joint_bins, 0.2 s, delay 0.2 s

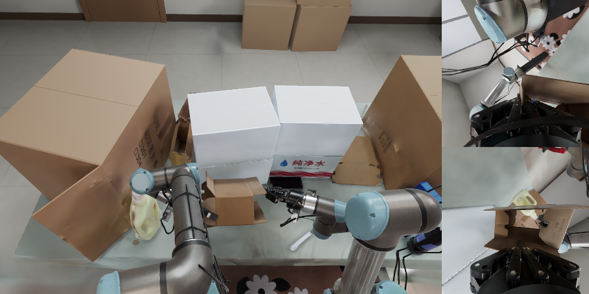R joints 97 -68 140 -239 -27 29, 376 108 267, 34 93 -10, -70 32 64, 0. L joints 103 -95 117 -51 -143 102, 248 285 292, -33 -90 -29, 63 2 -78, 3. Camera -155 259 1239, 61 0 -80, 1 -100 0

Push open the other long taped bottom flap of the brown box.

128 128 128 128 128 128 1 128 128 128 128 128 128 0
